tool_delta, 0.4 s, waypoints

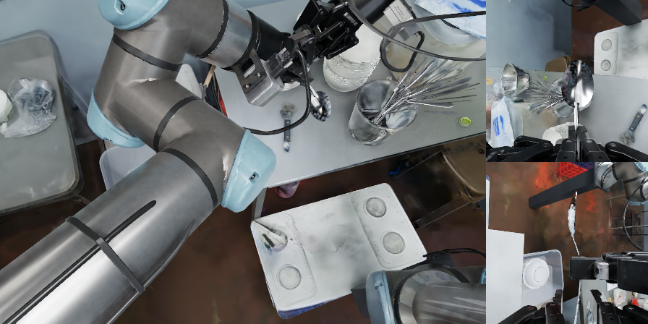R 91 422 371, -67 71 -23, -67 -71 -23, 36. L 101 419 333, 67 71 23, -67 71 -23, 5. Camera 756, 0 92 39, 100 0 0

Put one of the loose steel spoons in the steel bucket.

R500500501500500500464 L500500500500500500495
